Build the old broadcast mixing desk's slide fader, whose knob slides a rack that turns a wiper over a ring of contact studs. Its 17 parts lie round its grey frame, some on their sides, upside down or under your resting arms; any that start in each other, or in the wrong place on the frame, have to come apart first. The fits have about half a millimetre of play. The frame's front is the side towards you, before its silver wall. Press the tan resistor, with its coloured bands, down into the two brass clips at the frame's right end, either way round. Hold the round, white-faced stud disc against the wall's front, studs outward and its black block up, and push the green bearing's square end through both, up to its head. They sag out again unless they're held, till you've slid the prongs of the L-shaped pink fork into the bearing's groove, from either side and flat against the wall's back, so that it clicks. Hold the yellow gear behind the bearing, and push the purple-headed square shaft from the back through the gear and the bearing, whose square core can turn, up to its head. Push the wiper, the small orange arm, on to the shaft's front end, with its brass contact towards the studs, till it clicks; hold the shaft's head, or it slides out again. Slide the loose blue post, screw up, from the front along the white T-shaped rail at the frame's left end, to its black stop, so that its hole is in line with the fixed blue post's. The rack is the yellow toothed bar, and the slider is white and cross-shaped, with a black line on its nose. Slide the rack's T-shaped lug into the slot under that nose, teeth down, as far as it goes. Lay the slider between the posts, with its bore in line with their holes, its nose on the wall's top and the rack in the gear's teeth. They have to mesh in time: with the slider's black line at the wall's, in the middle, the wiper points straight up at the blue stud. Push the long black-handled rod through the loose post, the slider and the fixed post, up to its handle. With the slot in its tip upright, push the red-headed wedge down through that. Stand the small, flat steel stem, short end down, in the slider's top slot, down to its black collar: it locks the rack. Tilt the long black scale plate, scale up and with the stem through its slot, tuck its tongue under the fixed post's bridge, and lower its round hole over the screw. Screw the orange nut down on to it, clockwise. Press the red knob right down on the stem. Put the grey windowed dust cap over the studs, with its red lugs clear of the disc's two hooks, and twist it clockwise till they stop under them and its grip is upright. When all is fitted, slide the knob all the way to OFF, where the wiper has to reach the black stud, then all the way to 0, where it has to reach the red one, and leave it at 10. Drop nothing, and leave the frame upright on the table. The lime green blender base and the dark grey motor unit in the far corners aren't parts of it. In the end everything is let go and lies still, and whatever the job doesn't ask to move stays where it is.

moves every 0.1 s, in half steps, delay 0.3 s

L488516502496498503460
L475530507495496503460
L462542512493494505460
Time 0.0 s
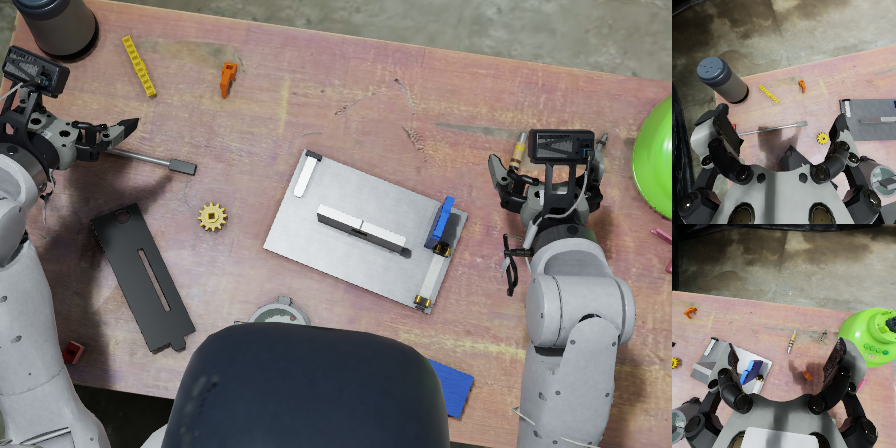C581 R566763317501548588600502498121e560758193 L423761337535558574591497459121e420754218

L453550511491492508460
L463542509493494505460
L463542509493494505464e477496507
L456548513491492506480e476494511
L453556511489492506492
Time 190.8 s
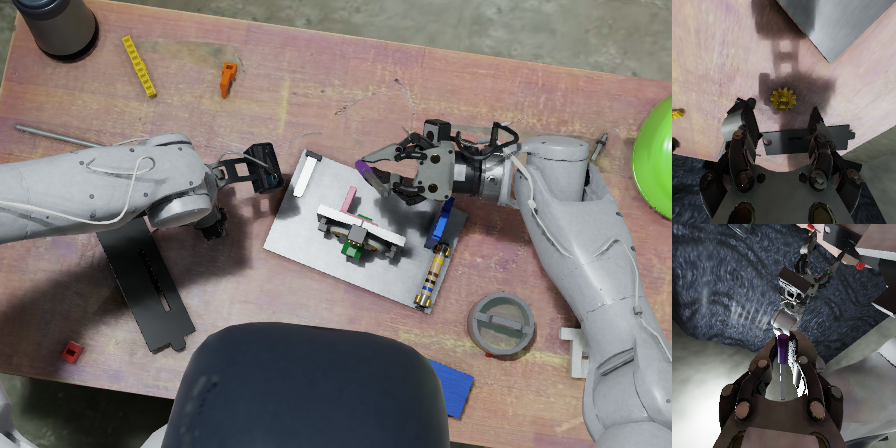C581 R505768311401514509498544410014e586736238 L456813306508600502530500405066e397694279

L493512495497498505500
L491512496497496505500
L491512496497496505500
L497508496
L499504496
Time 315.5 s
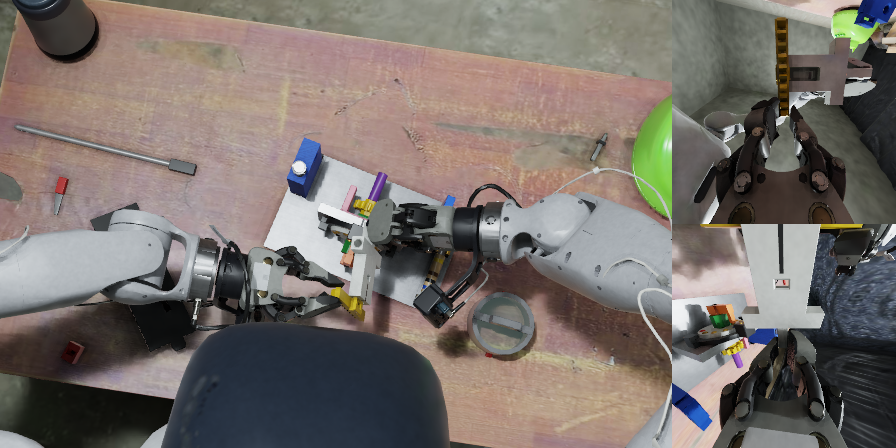C581 R508775297405532501469408523012e595686255 L505761271597518485512515598013e378705260

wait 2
L502502512
L504504520
L504504520
L503504518
L503504518
L503502516
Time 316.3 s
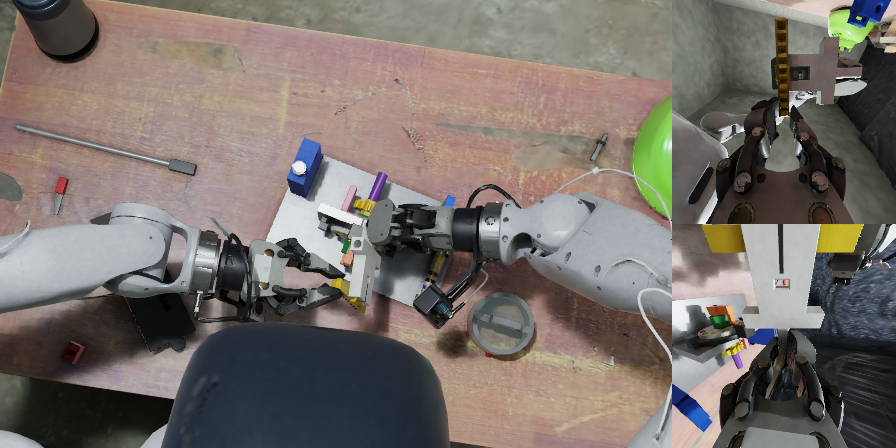C581 R508775297405532501469408523012e595686255 L505761274597519486511515598013e379706261

L502502512
L502502510
L502502510
L501502506
L501502506
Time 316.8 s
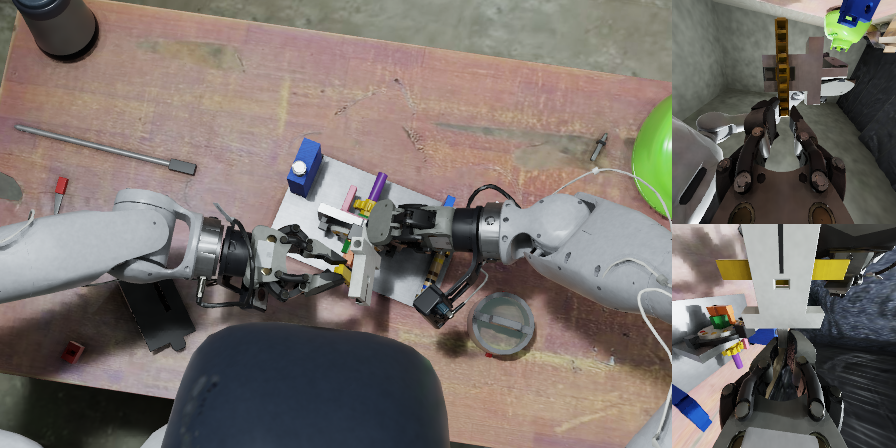C581 R508775297405532501469408523012e595686255 L506762278597519486511515598013e380706263

L502502508
L501500506
L501500504
hold
hold
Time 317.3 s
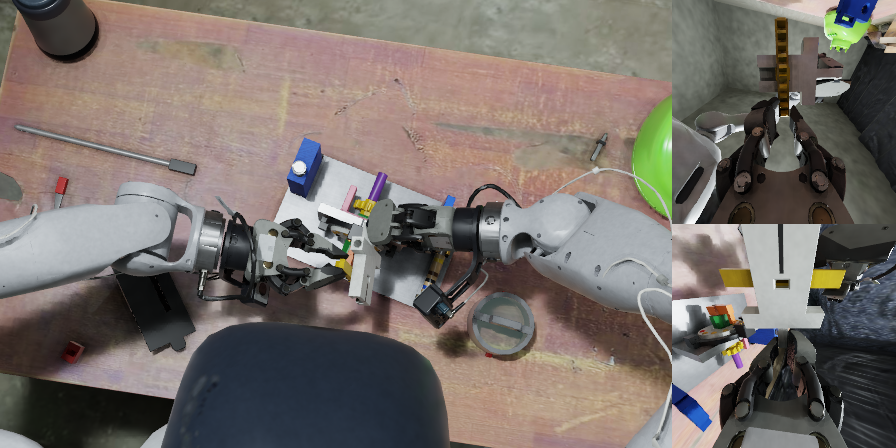C581 R508775297405532501469408523012e595686255 L506762279597518486512515598013e381707263

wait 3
L500500502502498500514
L500500502502498500508
L500500500500500498505
L499500496
L499500496
L499500496
L485498497
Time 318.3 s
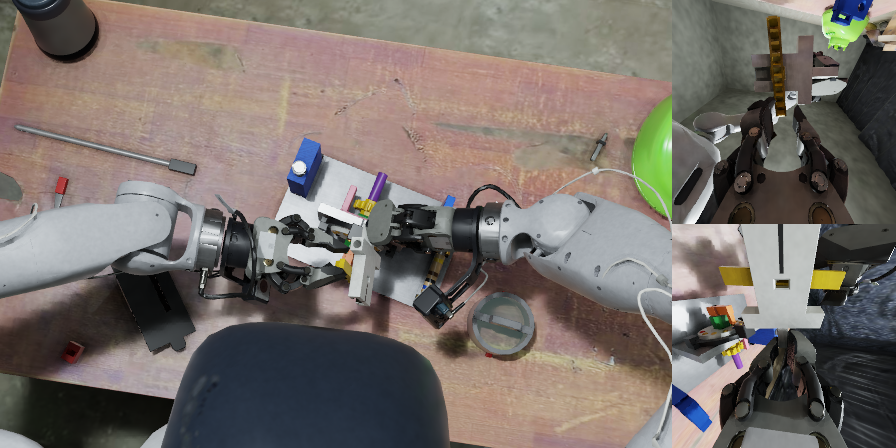C581 R508775297405531501470408523012e595686255 L506762280597518487511514598022e381707263

L471496500
L477500498
L483500497
L483498495
L481500496
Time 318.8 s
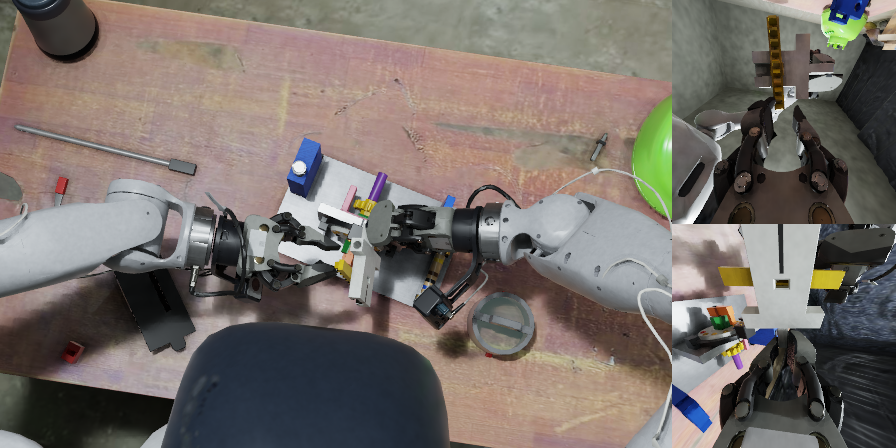C581 R508775297405531500469408523012e595686255 L503762282598518487510514598022e379705262

L483500495
L487500494
L489500494
L487500494
L484500493
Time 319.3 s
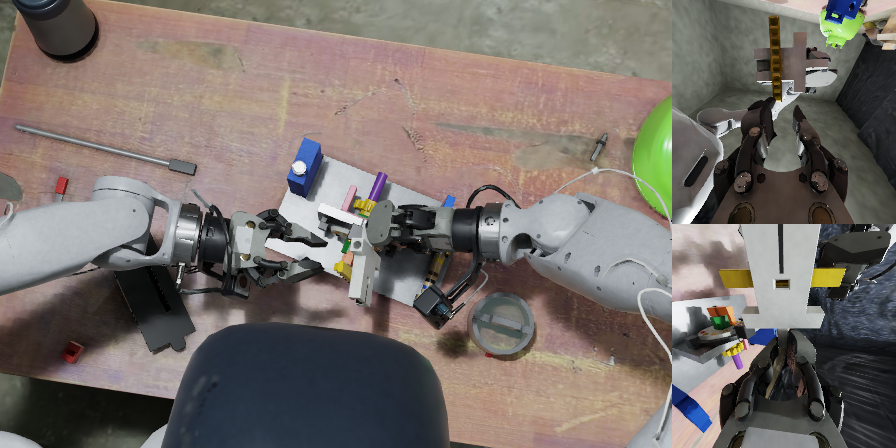C581 R508775297405531500469408523012e595686255 L499761282598517487510514598022e377704260

L489502494
L496502493
L498502492
L498504492
L498504492
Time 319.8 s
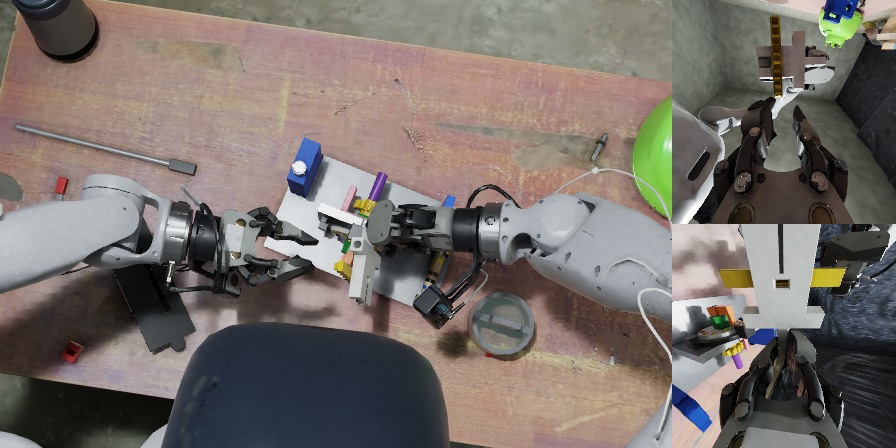C581 R508775297405531501469408523012e595686255 L496760283598517487510514598022e376703259

L498504492
L498504492
L498504492
L499502494
L499500496
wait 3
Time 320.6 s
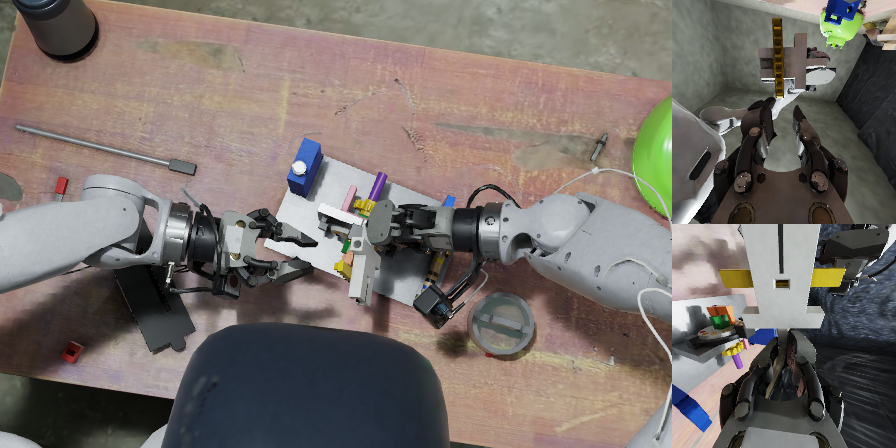C581 R508775297405531501469408523012e595685256 L496761282598518486511515598022e376703259

hold
R502502510498502490490 L495506503511504504515
R506506519496502478490 L489514508522506506515
R505504527498500470490 L485516517530508508509
R506504531497502466490 L484516522534508510500
R506502531497502464490 L482514524536508507500
R506504529497500464490 L482516522536510507500
R506504531497500464490 L482518522536510507500
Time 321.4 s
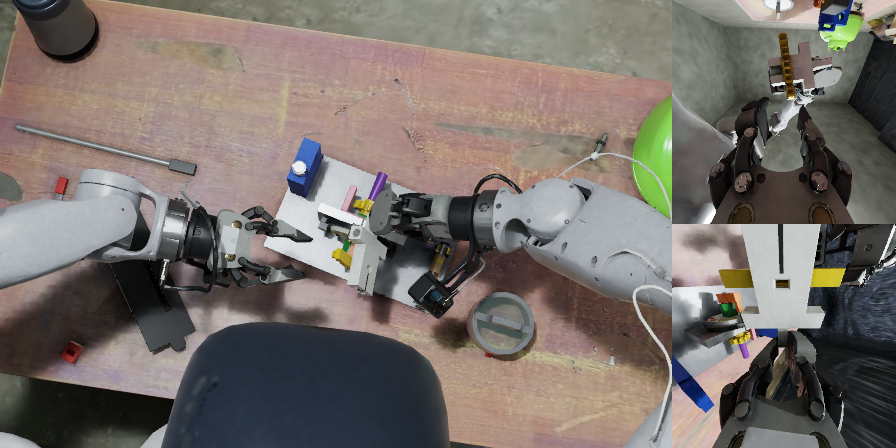C581 R510778302414551502452417528012e591679257 L493765283595527484517496598036e376702260

R506506531497500464490e462470514 L482516522536510507500
R507506535497500464490e460476514 L482516522534510508500
R503506536497502466490 L482516520534510508500
R503508536497502466490 L482518520536512507500
R505510534497500464490 L483518518534512506500e497504495
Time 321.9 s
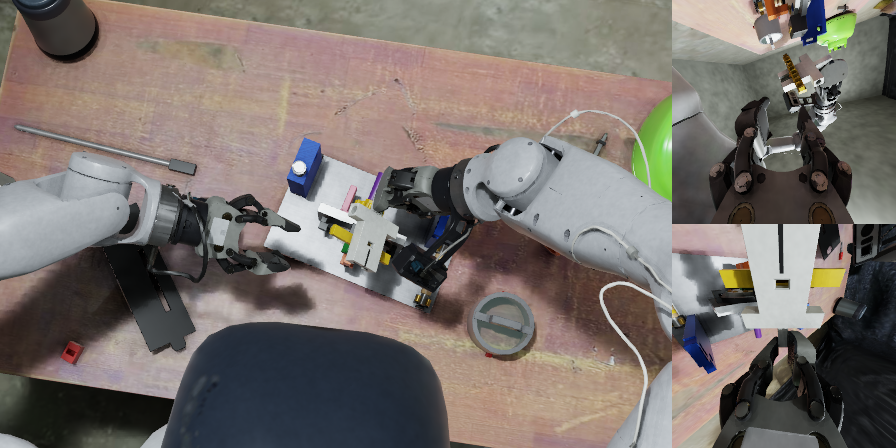C581 R513782310436577500427440533012e581669261 L488770288591539485529466590036e375700260

R505510536497500464490 L483518520534514506500e497506495
R503510536497500464490 L481518518533514504500
R503512534497500464490 L483516520533514504500
R502516530495500464490 L483518518533516504500
R504518530495500466490 L483518518533518504500
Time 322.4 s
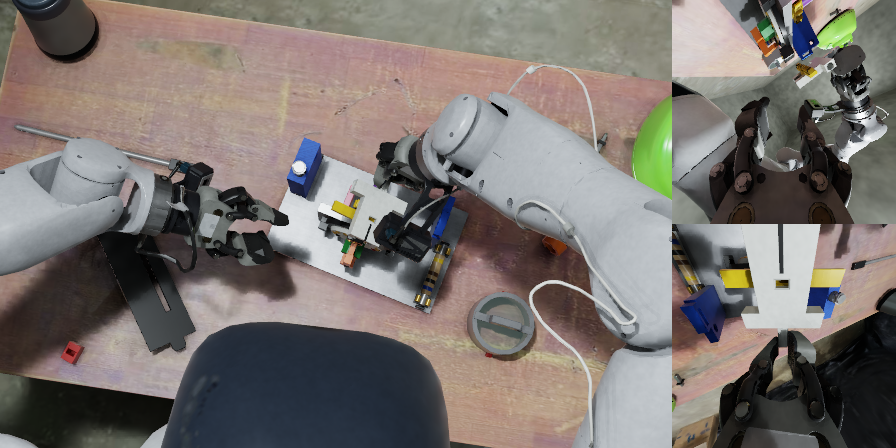C581 R517785319465594498413468537012e565667266 L483775293587548488542442570036e375700259

R504520530495500466490 L481520518531518504500
R504526520497500476490 L483518518531516504500
R498530511500498488490e481540508 L483518518533516504500
R502520502e501526504 L483518518531520504500
R496508499 L481518518529520504500
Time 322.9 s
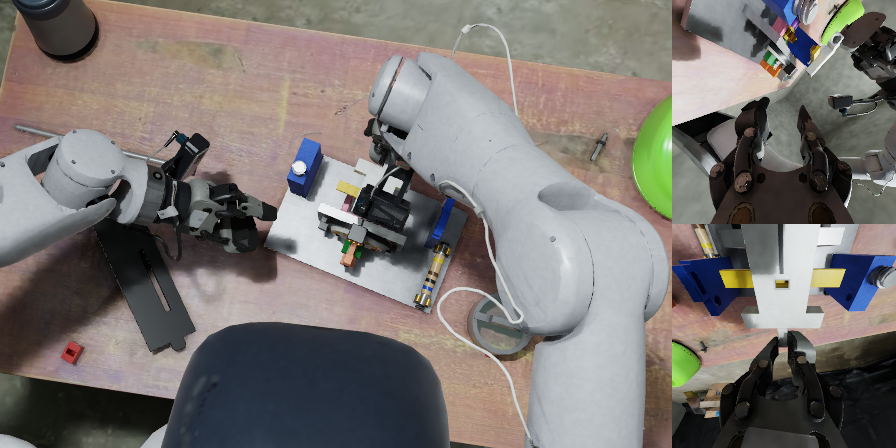C581 R519790326493600494408496539012e550672269 L478780297583555490554426542036e376699260

L483518518529522502500
L483520516529524504500
L490510512517512503500e502508500
L494506509513512502500e502510498
L489512508517516503500
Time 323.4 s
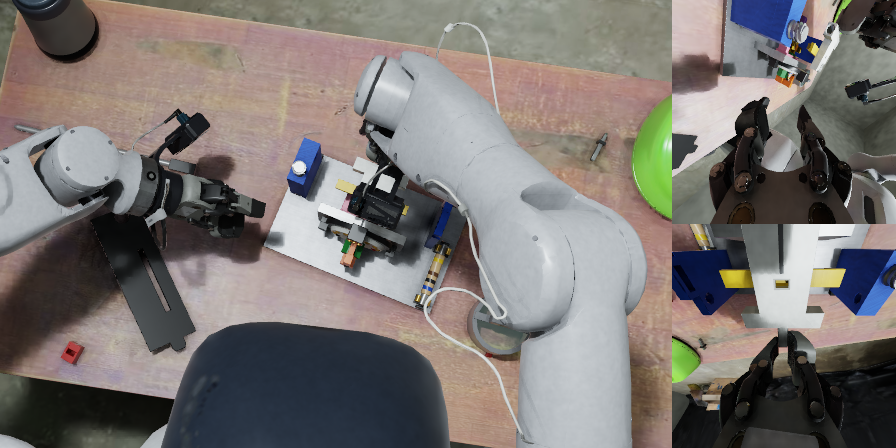C581 R519792327496600494408498538012e548676270 L474785301580560491561421511036e376699261

L490512510516514501500
L495506507508508500500
L497506505506506501500
L495506505511510502500
L493508507513512502500
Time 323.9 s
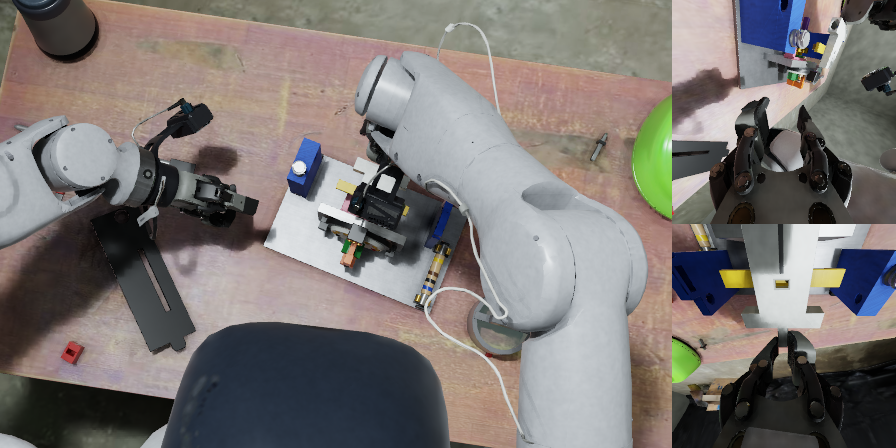C581 R519792327496600494408498538012e548676270 L471787304577563490563423492036e377700262

L494506509513510502500
L495506507511510502500
L499502504506506501500
hold
hold
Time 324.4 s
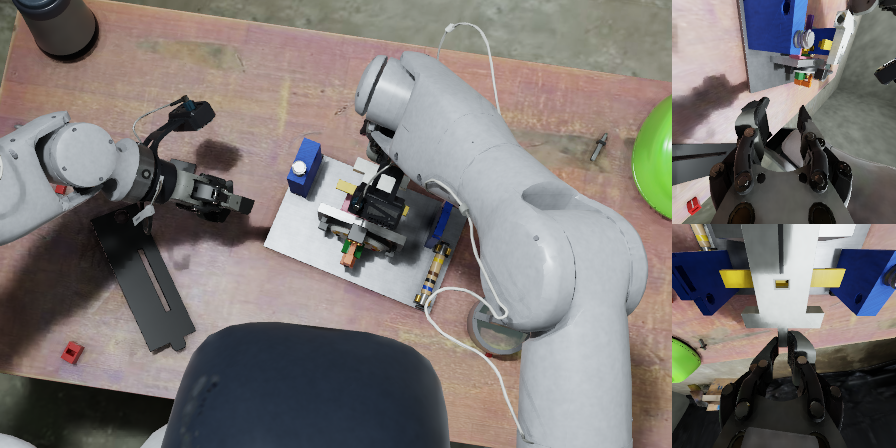C581 R519792327496600494408498538012e548676270 L470789305575566490563425479036e378700263

hold
L493508507513512502500
L484516513523522504500
L481520518525524505500
L481520518524526506500
L481520518522528508500
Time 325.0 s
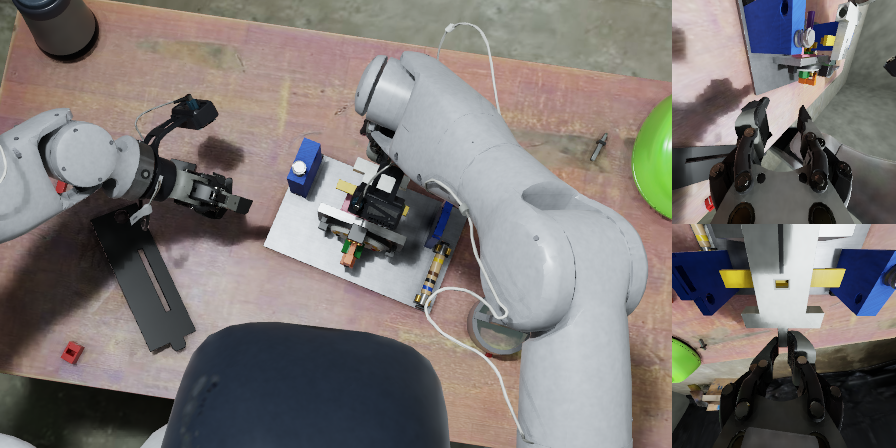C581 R519792327496600494408498538012e548676270 L469790306573567489562428469036e379700264

L481520518522528510500
L483518516522528510500
L483518518520528508500
L481520518520530510500
L481520518520530510500
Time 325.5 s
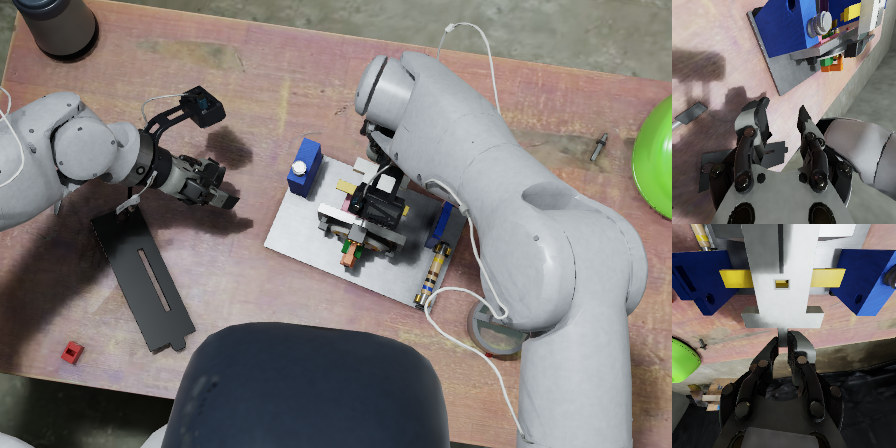C581 R519792327496600494408498538012e548676270 L463796310564576486553444437036e382701267

L483518518518528511500e514510507
L481520518519528513500e511512506
L485520515518530511500
L485520515518530511500
L483520516517528515500
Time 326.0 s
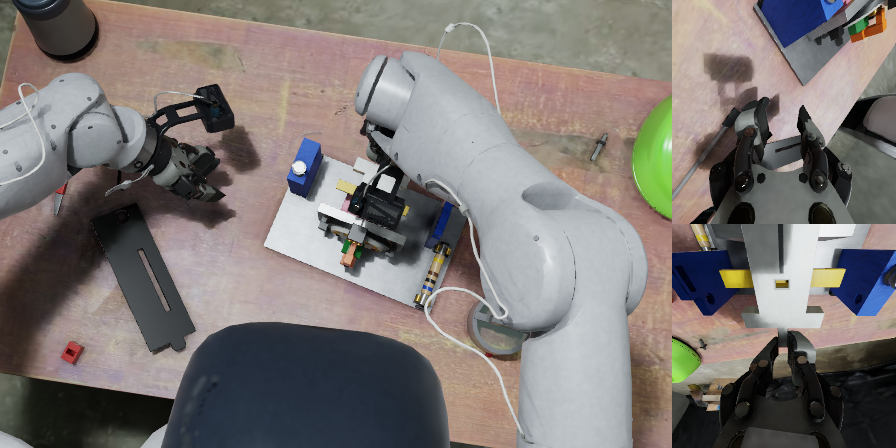C581 R519792327496600494408498538012e548676270 L457802314551584485537462415036e386701270

L483518516515528515500
L485518515513530516500
L481520518514528520500
L483518518514528520500
L483518516514530520500
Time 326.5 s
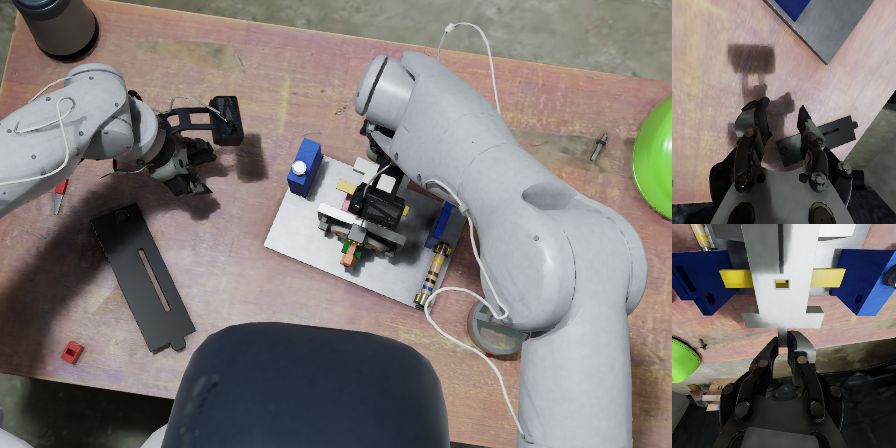C581 R519792327496600494408498538012e548676270 L452808317535593486515480403036e390702273

L483518516514528520500
L486516513511524516500
L491510508506516511500
L491510506506514509500
L489510508506514511500
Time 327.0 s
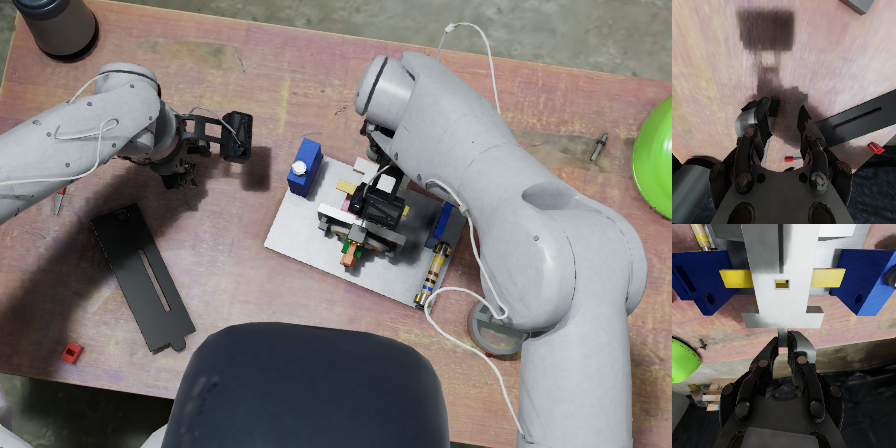C581 R519792326496600494408498538012e548676270 L447813321515599492492494401036e395702276

L491508506504514509500
L493508507506512509500
L495506505505508505500
L496506503503508505500
L493506505504510507500e514490509
